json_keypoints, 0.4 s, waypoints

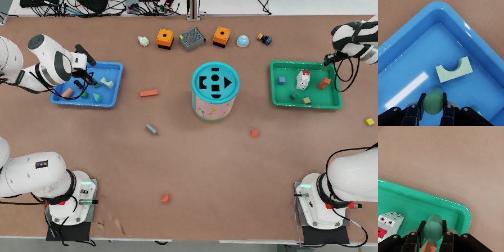R 588 -648 102, 21 5 -98, 24 -97 0, 30. L 517 517 51, 15 -15 -98, -73 -68 0, 30. Camera -98 3 1024, 36 2 -93, 1 -100 -2
{"right": {"points": [562.9, -653.4, 219.4, 581.6, -623.3, 102.1, 593.5, -671.8, 102.2]}, "left": {"points": [499.2, 534.6, 168.2, 498.5, 499.6, 50.8, 534.9, 533.8, 51.0]}}

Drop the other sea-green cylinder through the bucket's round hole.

{"right": {"points": [563.1, -653.1, 219.5, 585.2, -637.4, 102.1, 590.1, -657.2, 102.2]}, "left": {"points": [498.5, 535.1, 199.6, 507.7, 510.3, 82.1, 522.3, 524.0, 82.1]}}
